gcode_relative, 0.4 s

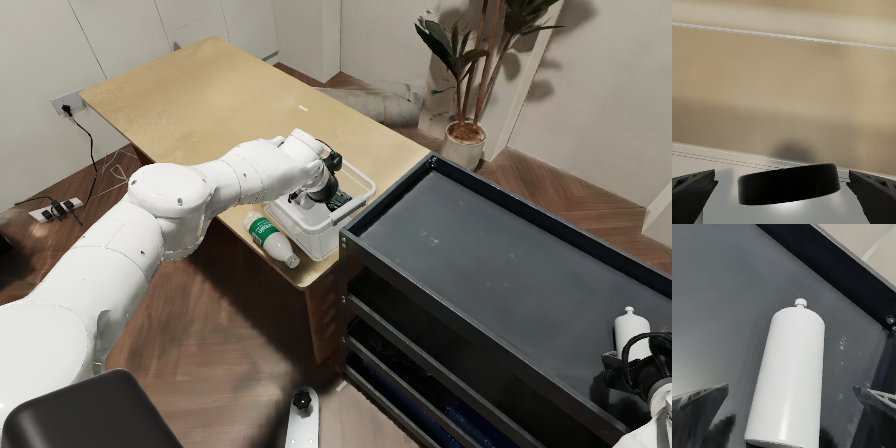R 647 -241 156, 73 18 -66, 53 -76 37, 74. L 613 445 49, 47 3 -88, 6 -100 0, 75. Camera 113 -67 816, 45 46 -77, 70 -71 -1

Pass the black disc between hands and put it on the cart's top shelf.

T1 G91 G1 X-1.4 Y12.5 Z38.1 A4.4 B-1.7 C15.0 S74.3
T2 G91 G1 X2.9 Y-0.8 Z-10.4 A0.0 B0.1 C-0.1 S71.7
